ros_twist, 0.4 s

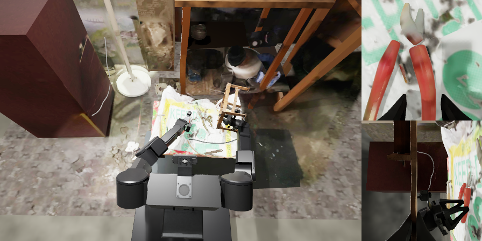R 554 -241 163, 51 86 -1, -2 0 -100, 3. L 541 -11 27, 41 -20 -89, -46 -89 -1, 35. Camera -136 12 1262, 51 1 -86, 3 -100 0

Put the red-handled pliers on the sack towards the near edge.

right_twist: {linear: {x: 0.000, y: 0.000, z: 0.000}, angular: {x: 0.00, y: 0.00, z: 0.00}}
right_gripper: {position: 0.000}
left_twist: {linear: {x: 0.002, y: 0.001, z: 0.000}, angular: {x: 0.00, y: 0.00, z: 0.00}}
left_gripper: {position: 0.036}
